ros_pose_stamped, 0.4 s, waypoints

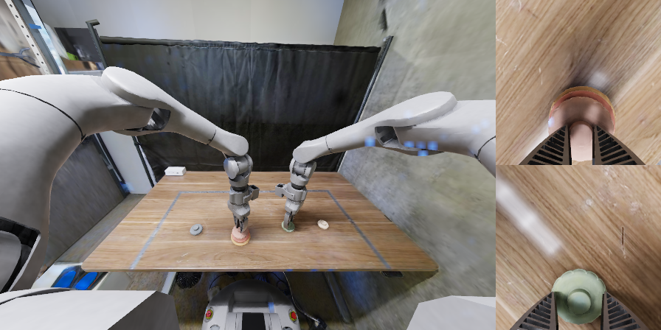R 359 -182 35, 0 0 -100, 75 -66 0, 48. L 298 63 71, 0 0 -100, -75 -66 0, 24. Base. Camera -117 29 643, 87 0 -49, 1 -100 1
right_pose: {position: {x: 0.3589, y: -0.1825, z: 0.0350}, orientation: {x: 0.910, y: 0.414, z: -0.001, w: 0.001}}
right_gripper: {position: 0.0485}
left_pose: {position: {x: 0.2981, y: 0.0629, z: 0.0708}, orientation: {x: -0.911, y: 0.412, z: 0.002, w: 0.001}}
left_gripper: {position: 0.0236}
base: {forward: 0.0000, left: 0.0000, turn_left: 0.000}

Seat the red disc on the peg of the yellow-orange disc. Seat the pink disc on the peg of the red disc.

right_pose: {position: {x: 0.3592, y: -0.1827, z: 0.0350}, orientation: {x: 0.910, y: 0.414, z: -0.001, w: 0.001}}
right_gripper: {position: 0.0173}
left_pose: {position: {x: 0.2987, y: 0.0634, z: 0.0704}, orientation: {x: -0.911, y: 0.412, z: 0.002, w: 0.001}}
left_gripper: {position: 0.0497}
base: {forward: 0.0000, left: -0.0003, turn_left: 0.000}
